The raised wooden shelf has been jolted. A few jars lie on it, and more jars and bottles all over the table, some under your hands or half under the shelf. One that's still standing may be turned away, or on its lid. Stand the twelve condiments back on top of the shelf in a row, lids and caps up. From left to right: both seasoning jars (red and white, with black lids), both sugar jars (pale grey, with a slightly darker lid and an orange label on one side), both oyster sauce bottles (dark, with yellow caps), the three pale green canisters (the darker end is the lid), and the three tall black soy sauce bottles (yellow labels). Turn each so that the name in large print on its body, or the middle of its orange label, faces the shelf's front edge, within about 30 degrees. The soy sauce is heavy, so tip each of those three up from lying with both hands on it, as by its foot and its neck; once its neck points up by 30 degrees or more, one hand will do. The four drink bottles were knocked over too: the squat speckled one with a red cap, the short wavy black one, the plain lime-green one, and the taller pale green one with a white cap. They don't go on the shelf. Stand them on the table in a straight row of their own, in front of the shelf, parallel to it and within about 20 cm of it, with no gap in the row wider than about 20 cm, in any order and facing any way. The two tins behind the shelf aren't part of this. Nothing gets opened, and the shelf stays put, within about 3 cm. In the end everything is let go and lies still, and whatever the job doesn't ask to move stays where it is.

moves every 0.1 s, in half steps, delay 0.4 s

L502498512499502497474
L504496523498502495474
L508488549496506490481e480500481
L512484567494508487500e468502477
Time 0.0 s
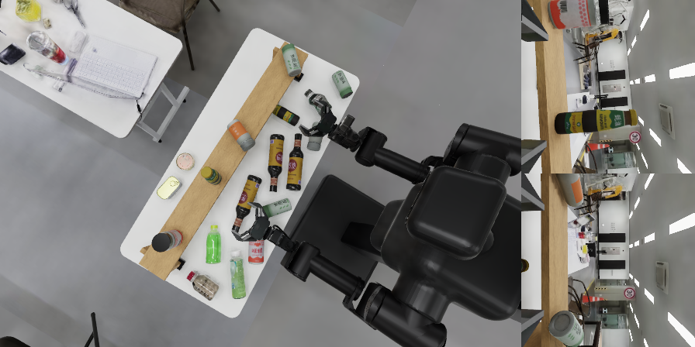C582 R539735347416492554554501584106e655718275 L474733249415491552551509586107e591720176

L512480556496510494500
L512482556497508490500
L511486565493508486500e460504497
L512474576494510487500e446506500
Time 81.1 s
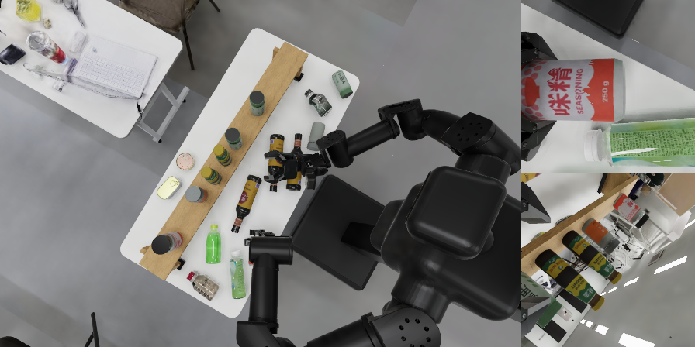C582 R498731290401490495503435576087e630711324 L493770220480598499402480503062e507666164

L496492505
L499496504
L499496504
L499496504
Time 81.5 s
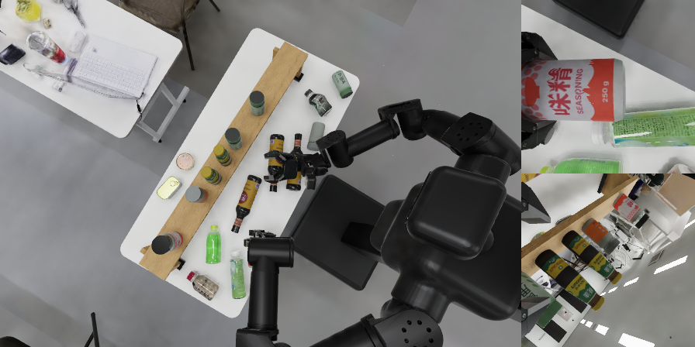C582 R498731290401490495503435576087e630711324 L493762220479598500402479503062e507663162

L499496502
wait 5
R508502507501498496492 L490494498502498501490
R516504515504498495492 L480488496506498502490
R531510536508496490495 L461478491513494505490
R543514548512494486500 L448470485517492507490
R536510545512496487500 L458476485513494505490
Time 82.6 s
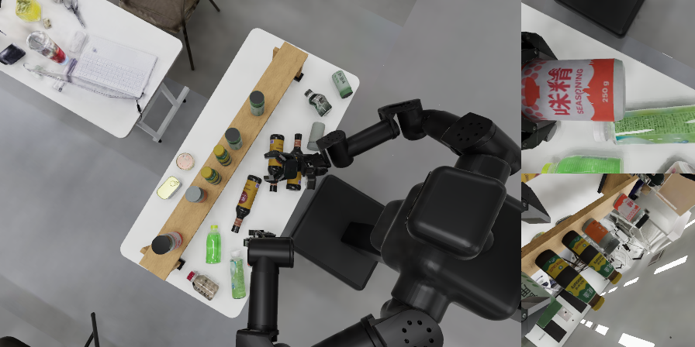C582 R499731290401490494502435576086e631710325 L492761220479598500402479503062e507662161

R536510540511496489500 L460476488515494506490
R544512546512494487500 L450470486517492507490
R550514557513494484500 L439466480519490507490
R531506536508496490500 L463478491513494505490
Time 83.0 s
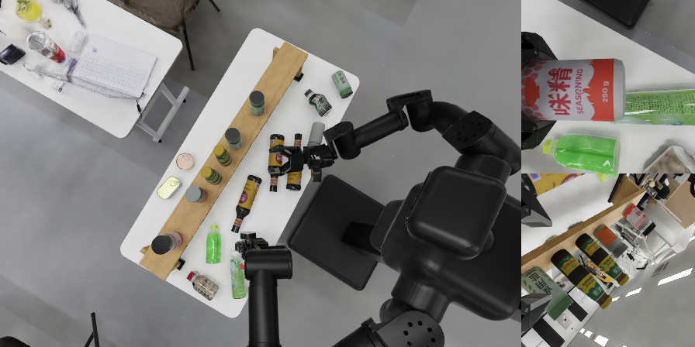C582 R505733297400498490494430571080e637706331 L484756218475596508403475497062e510658154

R529506535508496490500 L462478487511494504490
R542512541512494487500 L449470488517492507490
R550514557515494484500 L433464479518490509490
R532508534509496489500 L458478487510494506490
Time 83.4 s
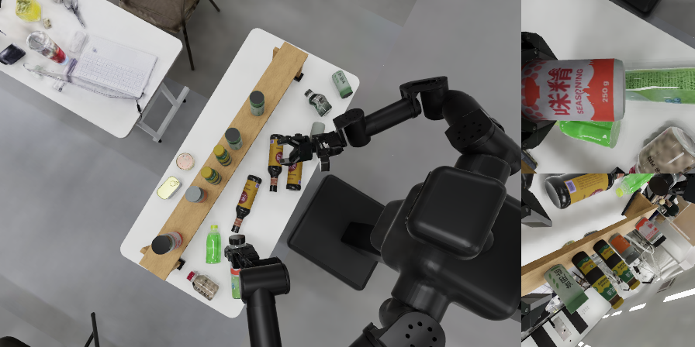C582 R514735305401508487485426565080e645698339 L474750216470594518405472489062e514655145

R531506536508496490500e525474512 L460478488512494507490
R541510542512492487500e531464515 L451470489519492507490
R550514559515494484500 L438466477519488507490
R531508536508496490500 L460478488511494504490
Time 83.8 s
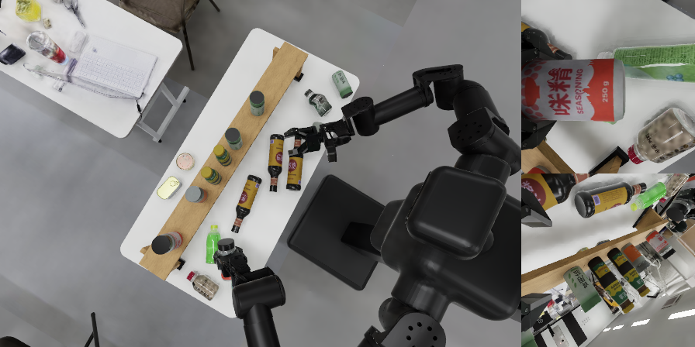C582 R522738313403518484476423559080e651690344 L465745213465590526407469481062e519653140

R530506533508496490500 L461478489512494507490
R542512545512494487500 L452474490519492507490
R550512559515494484500 L444472479520490508490
R530510538509498489500 L465482486513494505490
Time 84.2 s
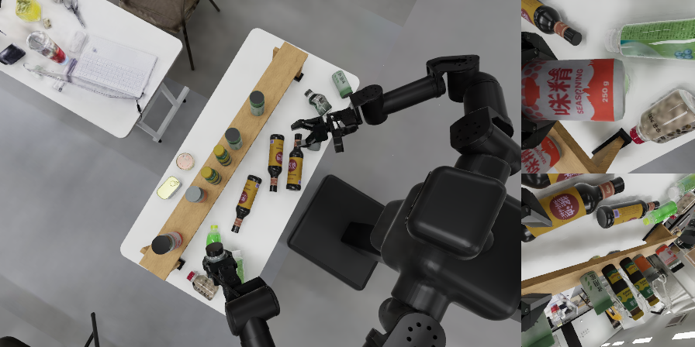C582 R529739322406528481467421552080e656683347 L456739211460585534409468473062e522652136

R528506537510496491500 L467482487513492505490
R540510544512492486500 L457476489519492507490
R549514561516494483500 L445472480520490510490
R547510560517494483500 L446472478520488510490
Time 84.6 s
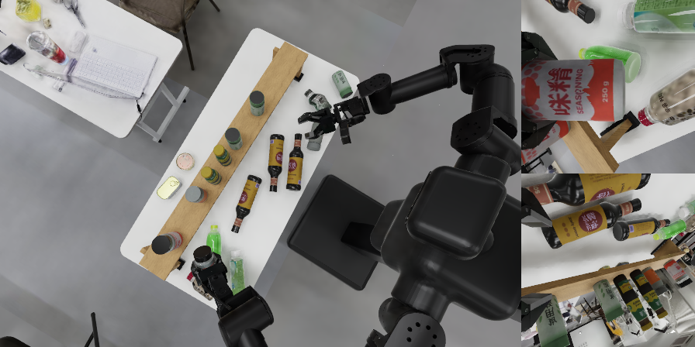C582 R538742330409537480458421544080e660675350 L447734209453578541413467465062e525652133

R548512558518492481500 L447474481522488509490
R543508554516492483500 L452476481520490508490
R543508554516492483500 L454480479520490508490
R544510557518492481500 L455478482522490509490
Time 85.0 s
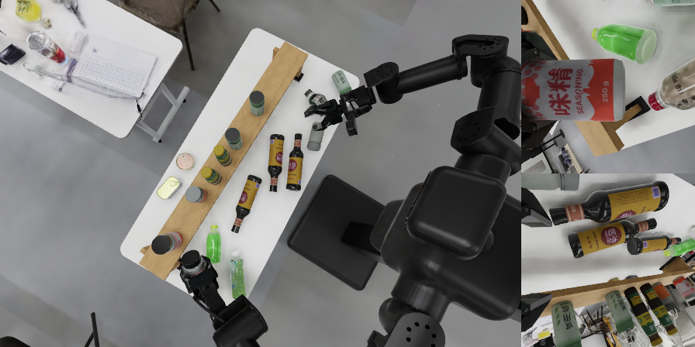C582 R546744338415548479447423535080e662668351 L438728207446569548417467455062e526651132

R539508552517494483500 L462484482518490509490
R540508551517492483500 L468486489518490509490
R545510555518490481500 L471488493522490509490
R539506552515494484500 L473490491520490508490
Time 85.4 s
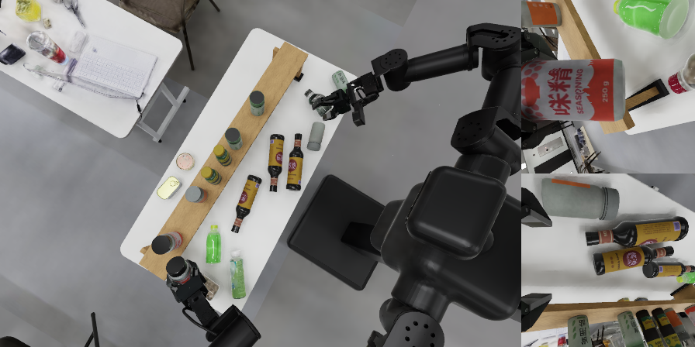C582 R556747348424562480435428522080e665661352 L427722204438557555423470443062e526652132

R539506552515494484500 L476494490519490507490
R546510553518490481500 L473490491522490509490
R538506550517492483500 L477492493519492507490
R538506550518492481500 L471498497520490510490
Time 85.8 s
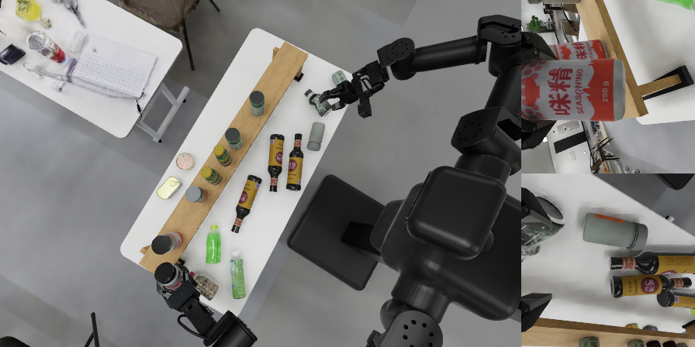C582 R566750358434574483425435509080e666656353 L420718202430543557430475433062e525653133

R543508554520490476500 L462494504527488513490
R527504539515494484500 L476504506517492507490
R521500534514494486500 L470512511517492507490
R532506539520490478500 L452508522527488513490
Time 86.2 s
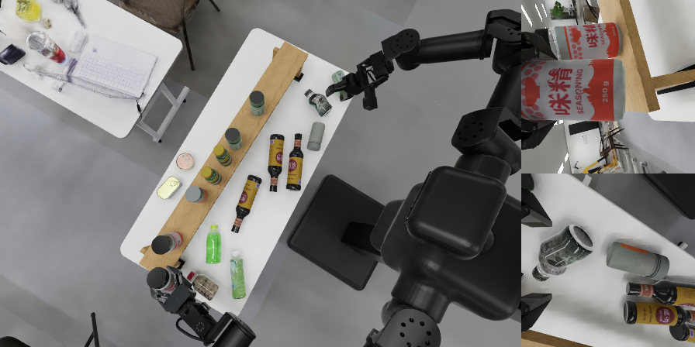C582 R575752368446583489416445497080e666654353 L415715201424529558436482425062e523656135

R530504542523488475500 L455524531525490512490e471574568
R524504536522488477500 L463530528520492508490e481574568
R509500521514492486500 L477522510513494505490
R507500516512494487500 L489524506505496504490
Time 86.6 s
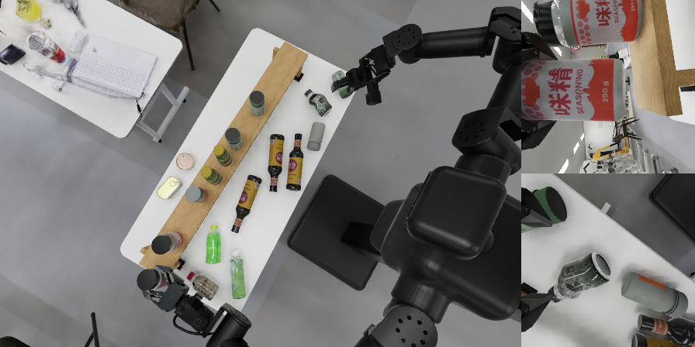C582 R583755376460592497410460485080e666653353 L407714202417513555444491418062e519662142

R514502519515492484500 L488526502503496503490
R510502517512492487500 L491528507504500501490
R504502510507494492500 L495516502
R504500512507496494500 L499504497
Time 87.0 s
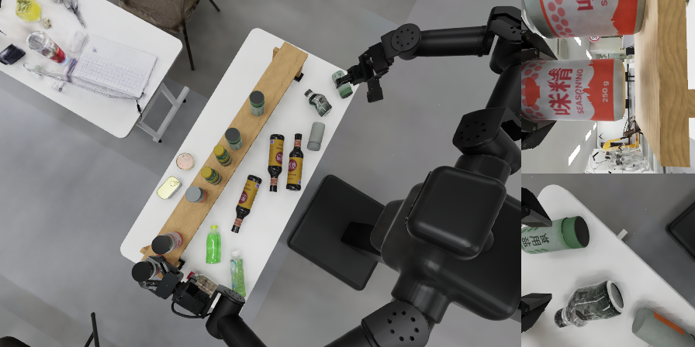C582 R589756382475597508406478474080e665654353 L400719207414502551449499414062e514674154

R506500511507496492500
R506500511507496492500
R504502510507496492500
R506502511507496492500
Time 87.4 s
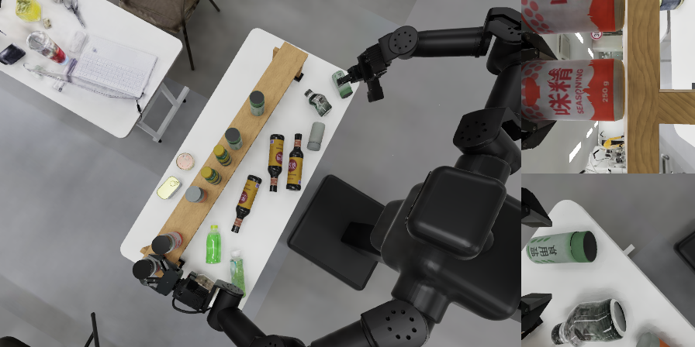C582 R591756385483598514406488468080e665655353 L399723208414501551449500414062e514679159

R504500510507496492500
R503500508504498495500
hold
hold
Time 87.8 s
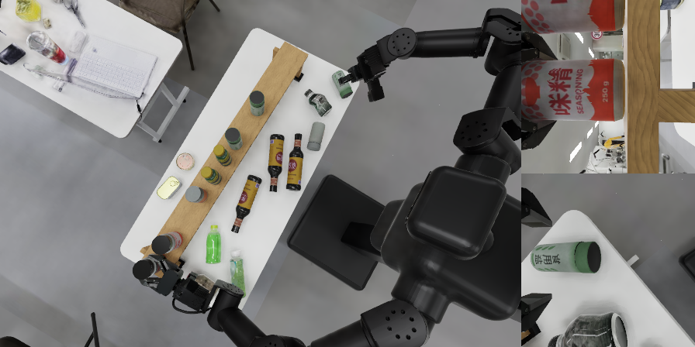C582 R594757388489598519407496464080e664656354 L399723208414501551449500414062e514679159

R496498500
R496498500
hold
hold
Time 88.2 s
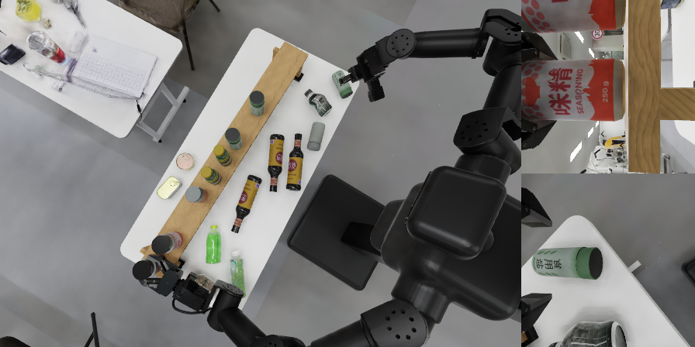C582 R595757389492597521407500463080e664657354 L399723208414500551449500414062e514679159

hold
R499510504 L500498500500500500525
R498520506 L500498500500500500525
R494542509500502500500 L502500501500500500520
R494558510 L503502499500500500506
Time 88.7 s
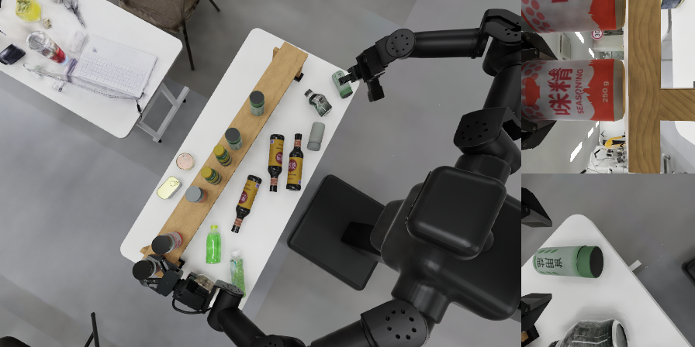C582 R594757389491597521407500463080e663657354 L399723208414500551449500414062e514679159

R494566509 L509502495
R494566509 L516502491
R495554507 L537500478
R496542505 L553500470
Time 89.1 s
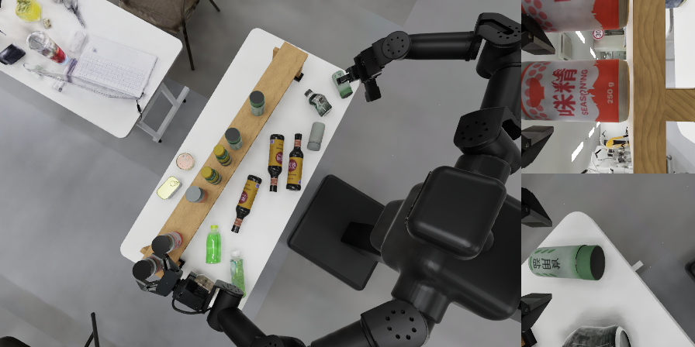C582 R594762391492597522407500464080e661661354 L399722208414500551449500414086e514678158

R497524503 L562502463
R498514499 L565502466
R500506500 L552504471
R500504500500500500460 L528506485
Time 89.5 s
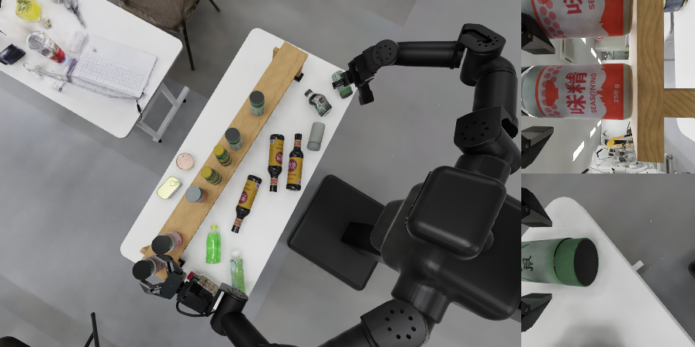C582 R593774393492597522407500464080e657670353 L404721205414499550450500414086e516676153

R500502500500500500460 L510504497
R500502500500500500463 L504502501
R500502500500500500482
R501502498500500500483
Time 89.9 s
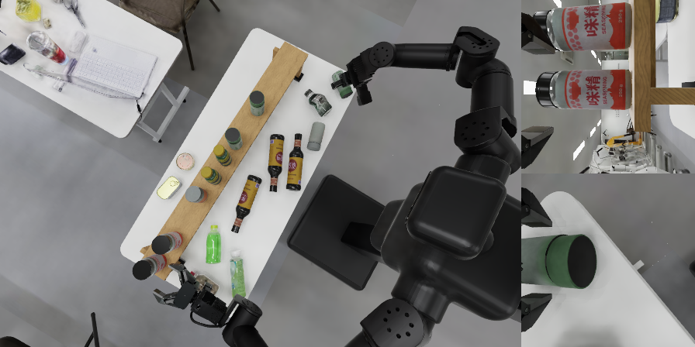C582 R592777394492597522407500464074e655672353 L414720198414499551449500414086e520671144

R501502498500500500483
R500502500500500500483
R500492500
R501484498
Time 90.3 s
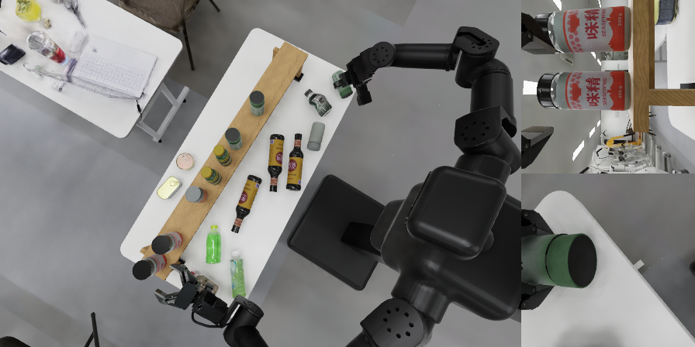C582 R592777394492597522407500464049e655672353 L415720198414500551449500414086e520671143

R502462501
R500450504
R499458508
R498466506
R499468504
R496468505
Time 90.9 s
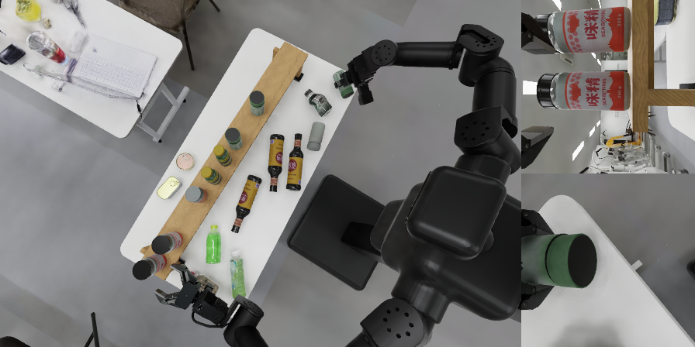C582 R593773393492597521407500464049e656670353 L415721198414500551449500414086e520671143

R496472505
R499476504
R499482504
R499482504
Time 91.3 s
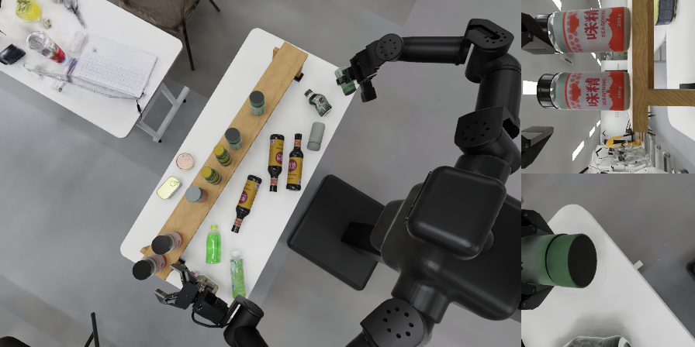C582 R593767393492597521407500464049e658666354 L415721198414500551449500414086e520671143

R497480503
R496478505
R496484505
R499490504
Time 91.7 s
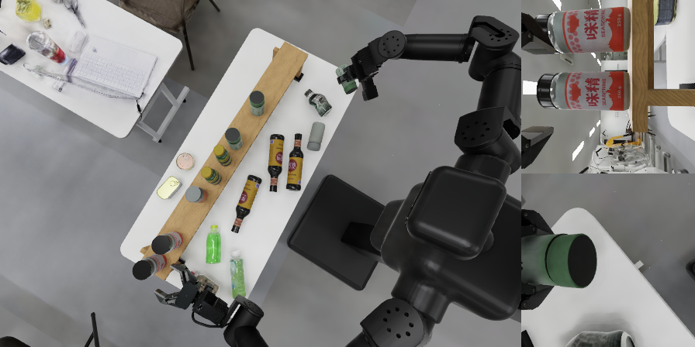C582 R593764393492597521407500464049e659664354 L415721198414500551449500414086e520671143

R499492504
R499494504
R499494504
R497494503
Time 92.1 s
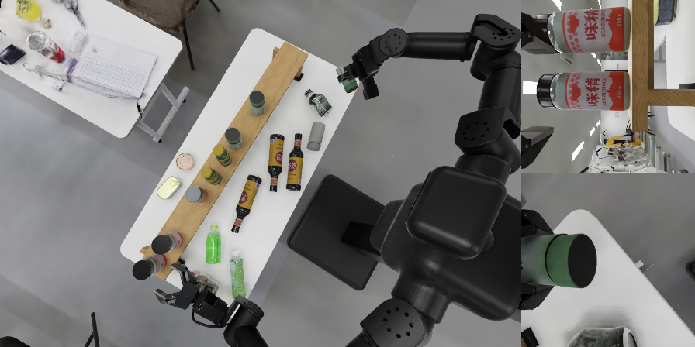C582 R593762393492597521407500464049e660663354 L415721198414500551449500414086e520671143

R499494502
hold
hold
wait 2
R503490499499504504490
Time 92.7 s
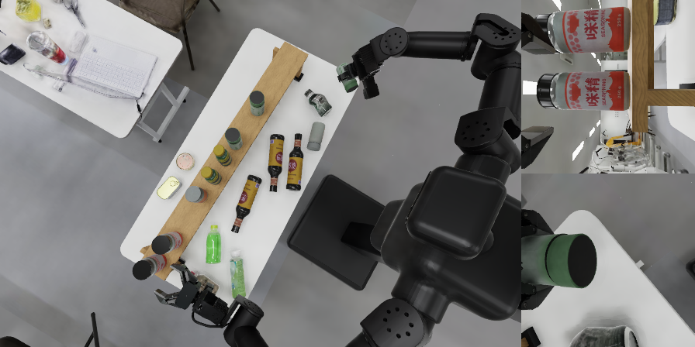C582 R592761393492597522407500464049e660662354 L415721198414500551449500414086e520671143

R505482498496506505490
R512460498490510509490
R513442494484516513490
R506432491483520517490
R492434482479522520490
R473452472480520518490
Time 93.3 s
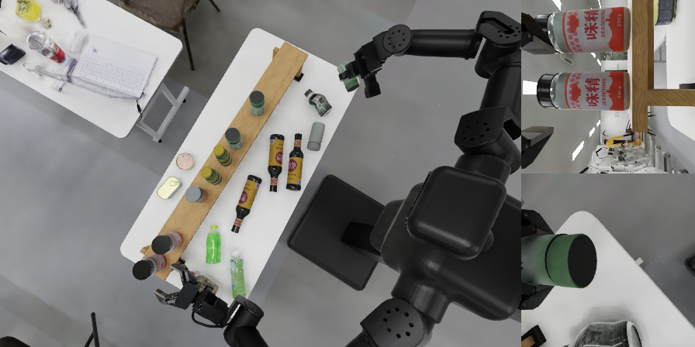C582 R593758393490598519405496468049e662659354 L415721198414500551449500414086e520671143

R458466466483518517490
R463480468486512514490
R462480472488512513490
R451478465485516516490
